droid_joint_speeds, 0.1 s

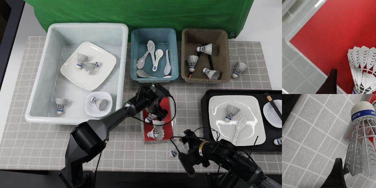R joints 48 52 -40 2 57 -76, 127 -139 154, 24 34 -91, 77 50 39, 60. L joints -48 115 -91 0 61 -6, 301 -16 64, 9 -11 -99, -65 -76 2, 78. Camera -16 -5 1016, 38 5 -92, 2 -100 -4

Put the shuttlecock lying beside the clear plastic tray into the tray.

[0.00, 0.00, 0.00, 0.00, 0.00, 0.00, 0.41, 0.01, -0.32, 0.08, -0.01, 0.01, -0.03, 0.22]
